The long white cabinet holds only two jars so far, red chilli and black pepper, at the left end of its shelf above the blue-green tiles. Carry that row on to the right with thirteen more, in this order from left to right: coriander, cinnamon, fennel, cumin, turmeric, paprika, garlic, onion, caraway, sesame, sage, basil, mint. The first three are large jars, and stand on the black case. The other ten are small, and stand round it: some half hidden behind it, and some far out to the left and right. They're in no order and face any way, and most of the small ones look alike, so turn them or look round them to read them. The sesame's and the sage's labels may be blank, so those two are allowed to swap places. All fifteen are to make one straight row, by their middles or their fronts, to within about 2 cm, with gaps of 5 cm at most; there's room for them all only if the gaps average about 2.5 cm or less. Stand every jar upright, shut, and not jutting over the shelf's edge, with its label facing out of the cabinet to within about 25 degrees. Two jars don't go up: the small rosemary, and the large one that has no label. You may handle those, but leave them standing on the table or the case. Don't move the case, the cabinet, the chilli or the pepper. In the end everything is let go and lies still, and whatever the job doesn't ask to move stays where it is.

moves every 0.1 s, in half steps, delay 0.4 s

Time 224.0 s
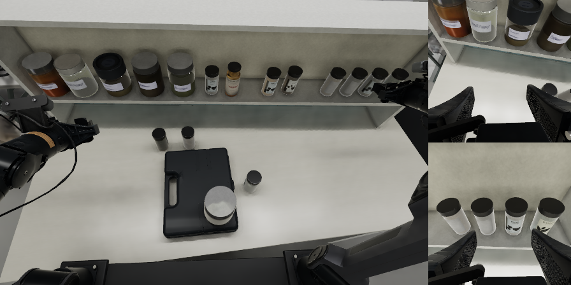C559 R631608366495550586600500505081 L420613328489565575598494520071

R442482451500518498500 L563548517480492499500
R442482451500520498500 L563550517480490501500
R442482451502518498500 L561550517482490501500
R444482451504518498500 L559552515482490501500
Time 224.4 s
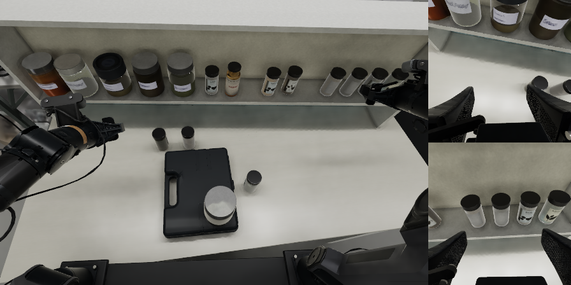C559 R620604358503553585600499497099 L431620331490573567597494522071

R445484449508516496500 L559552515484490503500
R445486449510514497500 L559552515484490503500
R447486447512512497500 L561550513486488503500
R449486447514510499500 L559550513486488505500
